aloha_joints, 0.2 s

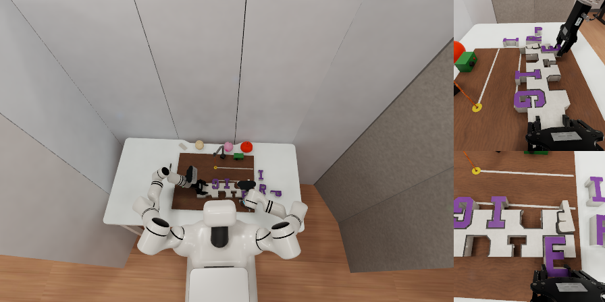R joints 32 103 -142 -105 22 85 69, 283 -136 44, 27 1 -96, 4 -100 0, 36. L joints -33 -104 97 44 -83 -72 99, 346 107 58, 3 -66 -75, -100 -4 -1, 44. Camera -140 -18 1452, 48 0 -88, 3 -100 1
[-0.580, -1.812, 1.692, 0.765, -1.445, -1.263, 1.723, 0.72, 0.552, 1.803, -2.473, -1.826, 0.383, 1.479, 1.210, 0.58]

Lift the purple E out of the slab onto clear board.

[-0.575, -1.813, 1.704, 0.764, -1.428, -1.251, 1.715, 0.71, 0.563, 1.799, -2.461, -1.848, 0.389, 1.503, 1.215, 0.40]
